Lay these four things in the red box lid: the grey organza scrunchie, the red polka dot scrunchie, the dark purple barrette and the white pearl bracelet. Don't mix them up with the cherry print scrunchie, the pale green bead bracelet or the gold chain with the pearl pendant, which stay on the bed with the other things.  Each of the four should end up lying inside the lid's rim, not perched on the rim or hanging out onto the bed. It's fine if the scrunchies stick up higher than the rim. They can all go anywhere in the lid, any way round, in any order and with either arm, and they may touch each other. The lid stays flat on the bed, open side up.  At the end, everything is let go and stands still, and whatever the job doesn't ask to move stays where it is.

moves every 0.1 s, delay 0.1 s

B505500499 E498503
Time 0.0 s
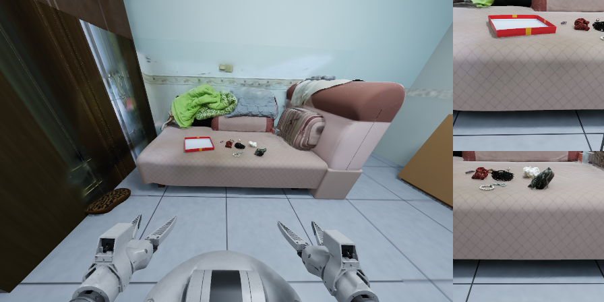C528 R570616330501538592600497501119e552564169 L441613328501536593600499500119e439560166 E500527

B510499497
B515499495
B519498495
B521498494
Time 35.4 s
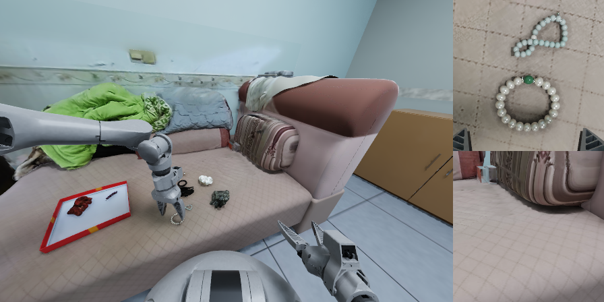C528 R571619329501539592600497500119e552566168 L447638345500600500598500480085e398511298 E500527

L505519510e517497516
L504517507e517493514
L502510509
L501508505
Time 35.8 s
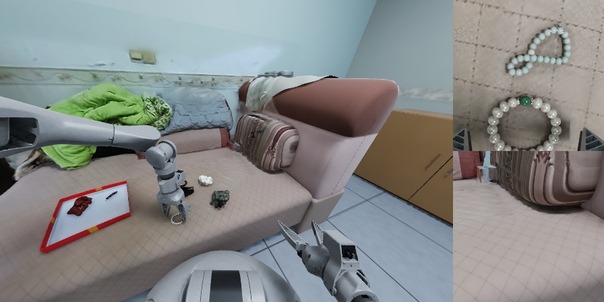C528 R571619329501539592600497500119e552566168 L448644349500600500598499480085e403511303 E500527

L500509500
L500507498499499500493e507495504
L500506498500499500493e508493504
L500500503501500500473
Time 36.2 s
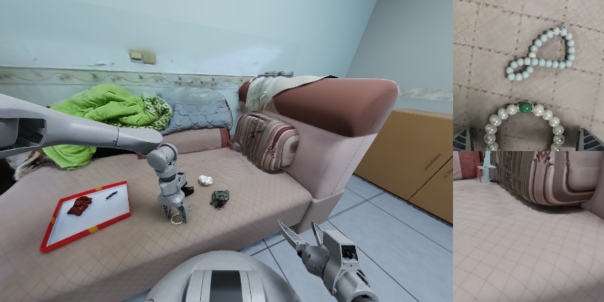C528 R571619329501539592600497500119e552566168 L448648349500600499598500480079e405511304 E500527

L501499501500501500478
L500500499500500500492
hold
L499500498
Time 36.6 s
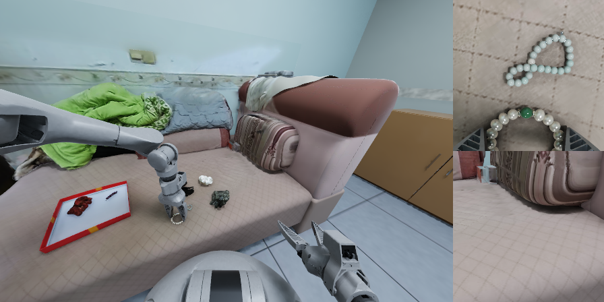C528 R571619329501539592600497500119e552566168 L449648350501600500598499480060e406509305 E500527

L498501498499500500495
L497491498499500500505
L497481498
L496471498
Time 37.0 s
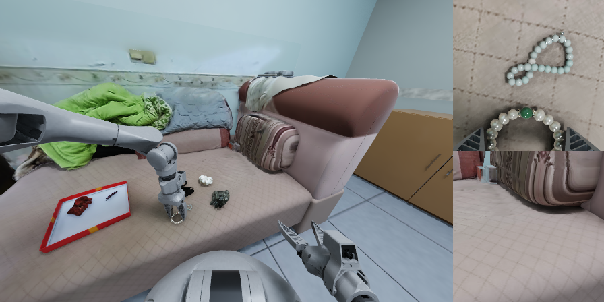C528 R571619329501539592600497500119e552566168 L449645350501600500598499480060e405508304 E500527

L495467497
L496472498e502477491
L497480499e506479494
L501487501
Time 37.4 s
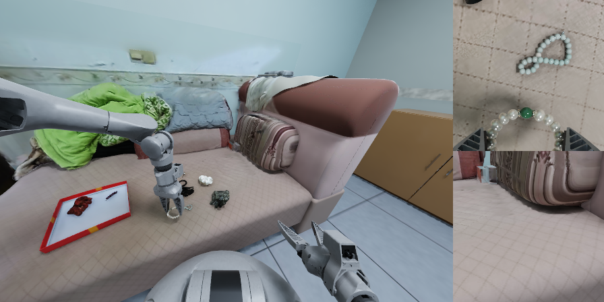C528 R571619329501539592600497500119e552566168 L447635349501600499598499481060e405502301 E500527

L502494499
L501499496
L501500496
L500501496
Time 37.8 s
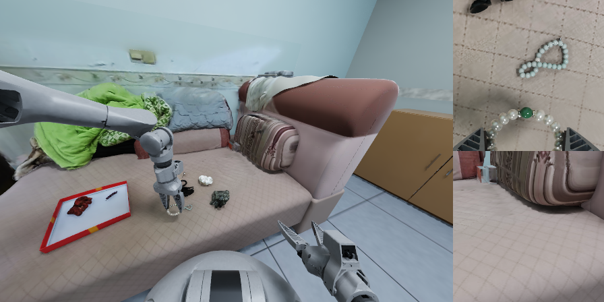C528 R571619329501539592600497500119e552566168 L447632350501600500598500480060e406499300 E500527

L500501496
L500501496
L500501496
L501501496
L501500497
L501500498
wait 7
L489500498
L478500496
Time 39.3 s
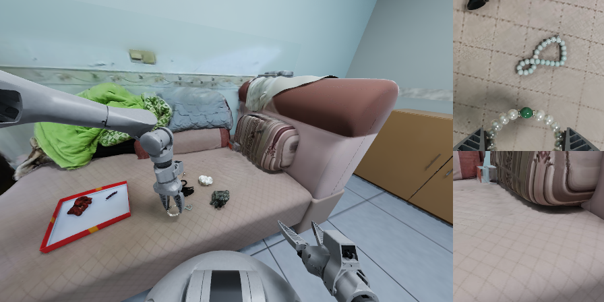C528 R571619329501539592600497500119e552566168 L446633349501600499598499480060e405499299 E500527

L464498496
L456496495e478501478
L445496495e474505473
L439494496
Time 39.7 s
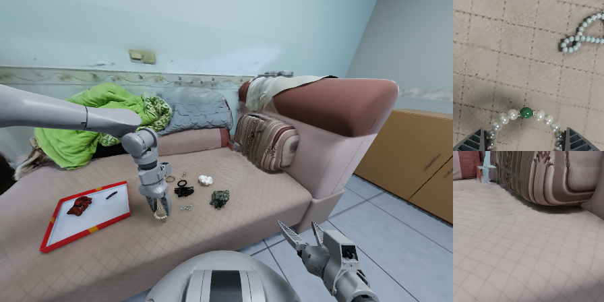C528 R571619329501539592600497500119e552566168 L431633346500600499598500479060e398501293 E500527

L436494493
L436494493
L438495493
L440497491
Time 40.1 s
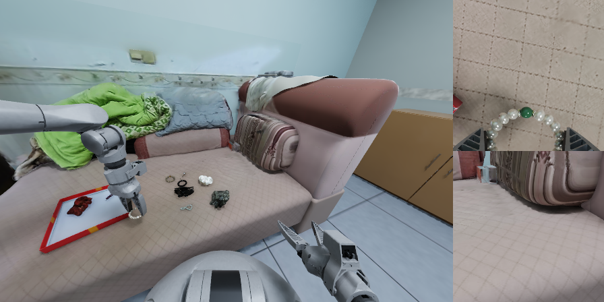C528 R571619329501539592600497500119e552566168 L406631344500600500598500479060e388505282 E500527

L445499489
L450494494
L451490500
L451492499
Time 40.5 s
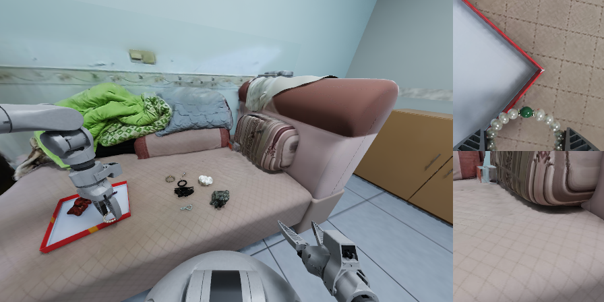C528 R571619329501539592600497500119e552566168 L383631340500600498598500479060e385506275 E500527

L448495496
L445494497
L449495500
L453497502503500501500
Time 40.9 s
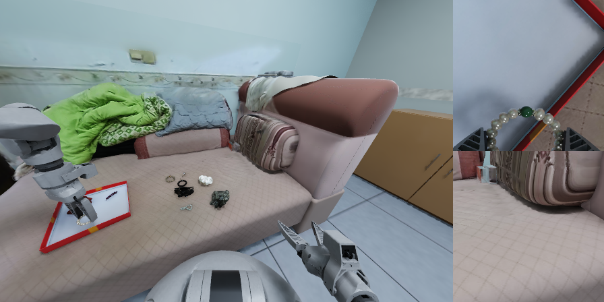C528 R571619329501539592600497500119e552566168 L362630336501600497598499480060e384506272 E500527

L461506501
L467515500
L475525498
L482531497
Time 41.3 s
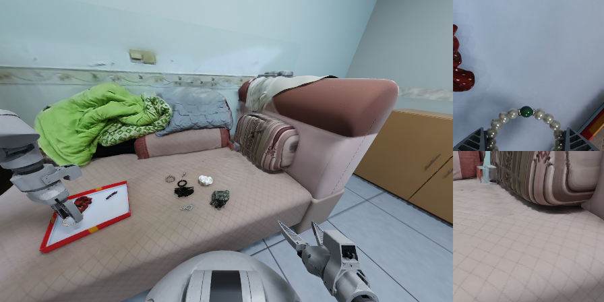C528 R571619329501539592600497500119e552566168 L347634336500600500598500481060e384508274 E500527

L490528498
L493522497
L497511500500501500519
L498504501500501500519
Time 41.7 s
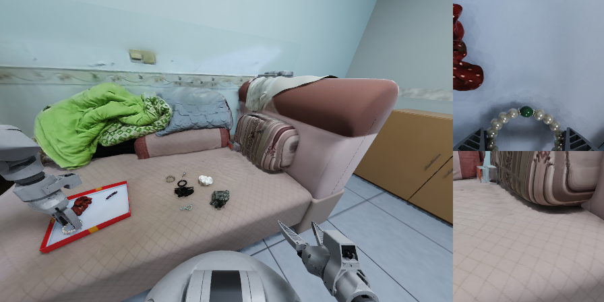C528 R571619329501539592600497500119e552566168 L344643335500600499598500480063e385512279 E500527

L499500502501500500512
L500499503
L500499503
L500499502
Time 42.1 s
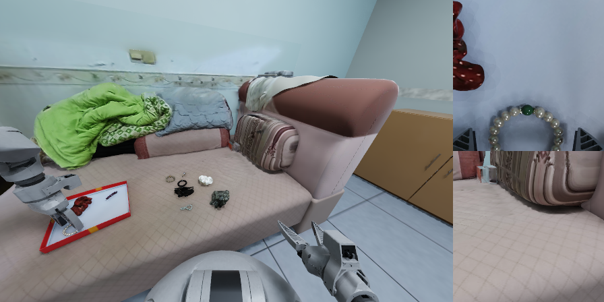C528 R571619329501539592600497500119e552566168 L343644335500600500598500480077e385512279 E500527

L500499502
L500499502
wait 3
L499489501
L499479501
L500465501
L502454502500501500500
L520452510500507501500
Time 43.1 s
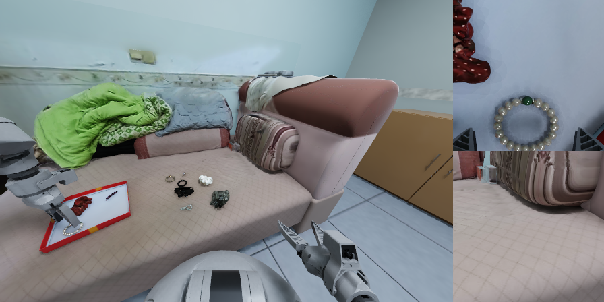C528 R571619329501539592600497500119e552566168 L344634334500600499598500480077e385508276 E500527

L536455517501514501500e499482481
L553472521501519501508e498490485
L563491521500521500508
L564499518499523501508
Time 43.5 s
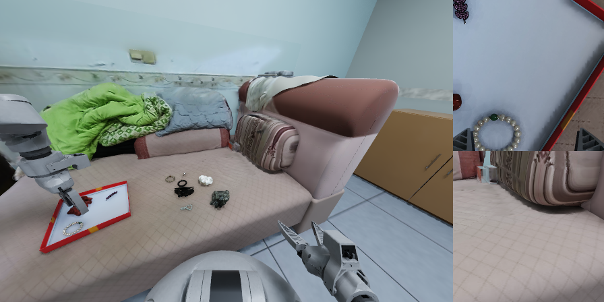C528 R571619329501539592600497500119e552566168 L359621341499600500592501461082e385501271 E500527

L563501517499523502505
L564502517499523502506
L563503516498523502505
L562503516498523502507
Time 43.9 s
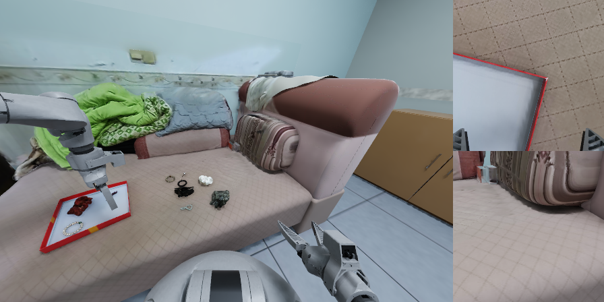C528 R571619329501539592600497500119e552566168 L385620349497600500576503435090e389497276 E500527

L563504516498523503505
L563505515498523503506
L563505515497524502505
L563505515498524502507
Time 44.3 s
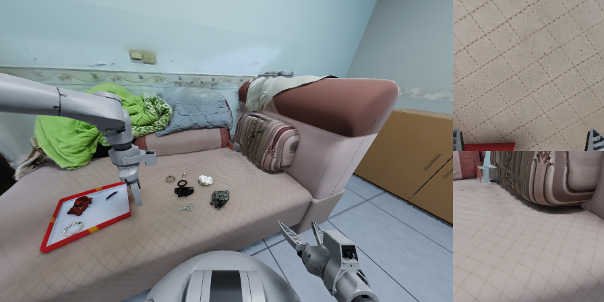C528 R571619329501539592600497500119e552566168 L411620357494600501552504414097e398493288 E500527

L565504515498524502505e532499532
L565504515498523502506e535502532
L563506514497523502505
L562505516498523503507
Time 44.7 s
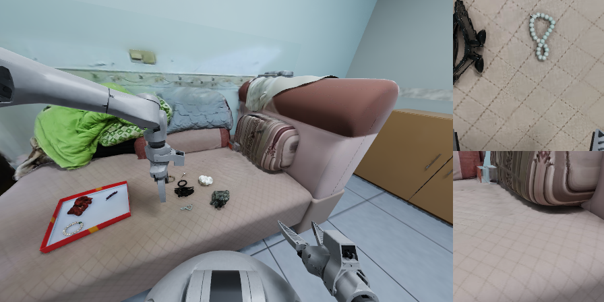C528 R571619329501539592600497500119e552566168 L437620364492600502522503402104e412491299 E500527

L564504518499524503505
L565504518498524502506e545509524
L565504518498523502505e545511522
L562505515498522502507
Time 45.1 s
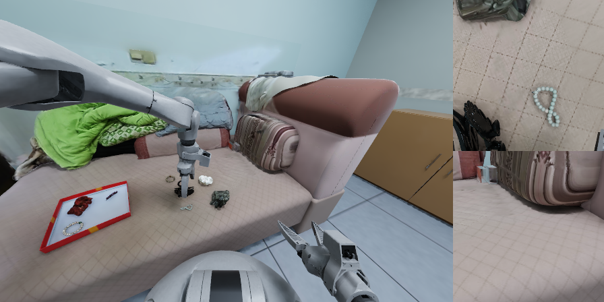C528 R571619329501539592600497500119e552566168 L463620372490599504490503401112e429492309 E500527

L560505515499522502505
L551503513499519502505
L543503510499516502500
L531503507499511501500
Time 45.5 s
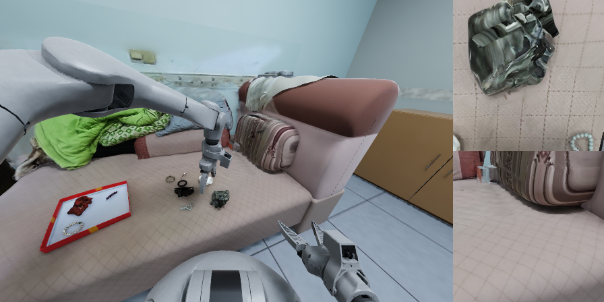C528 R571619329501539592600497500119e552566168 L484620379489599505464501407118e445496314 E500527

L522503504499508501500
L510502501499504501500e515500499
L504501499e509497498
hold
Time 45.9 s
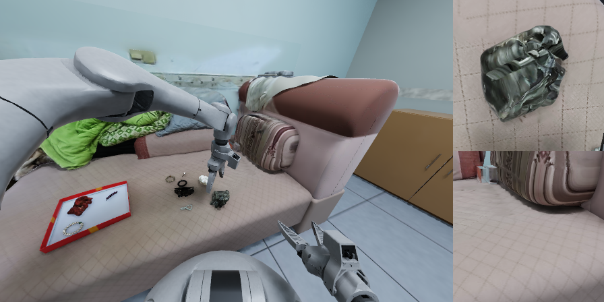C528 R571619329501539592600497500119e552566168 L492621380489599505456499410119e453498315 E500527

hold
hold
hold
L506506497500498500500
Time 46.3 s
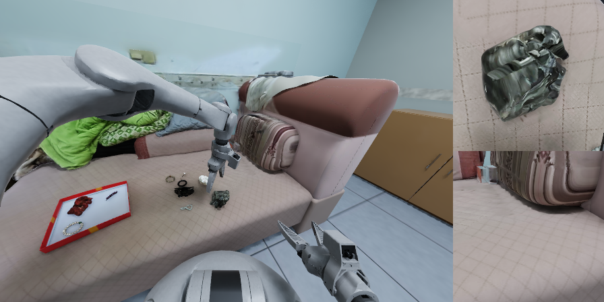C528 R571619329501539592600497500119e552566168 L492621380488599505455499410119e454498315 E500527

L512510494500497500500
L518518491500495500500
L522523489500494500500
L515527491500496500500
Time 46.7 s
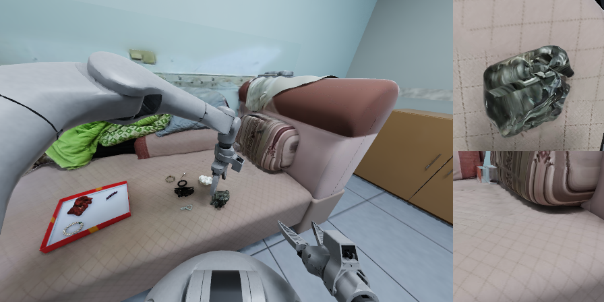C528 R571619329501539592600497500119e552566168 L497625378488599505460500408119e457501316 E500527

L508528494
L502527497e509514503
L499527498e509514503
L499526500
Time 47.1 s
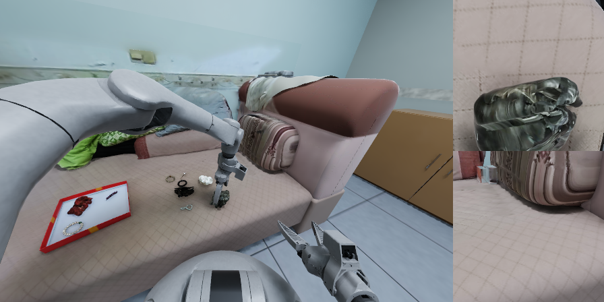C528 R571619329501539592600497500119e552566168 L499635377488599505463500407119e461506317 E500527

L499527499
L498522498
L498517499
L499510500500499500495
